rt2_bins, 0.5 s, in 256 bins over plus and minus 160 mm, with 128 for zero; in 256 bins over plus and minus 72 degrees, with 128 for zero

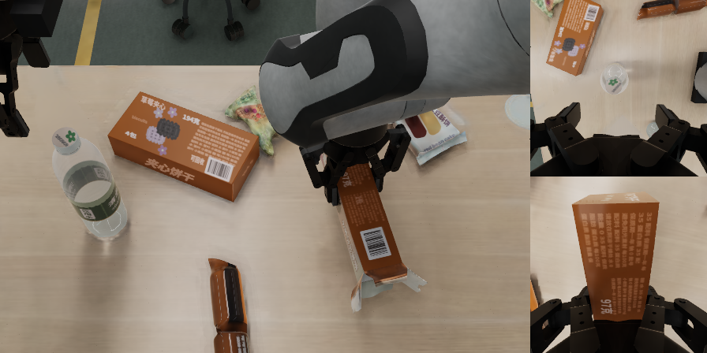R 343 -114 118, -24 -9 -97, 27 -96 2, 46. L 328 247 314, -3 -3 -100, -100 -1 3, 85. Camera -45 -18 817, 50 3 -87, 5 -100 0

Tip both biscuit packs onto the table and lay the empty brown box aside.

0 120 92 99 126 133 129 236 128 128 128 128 128 128 0
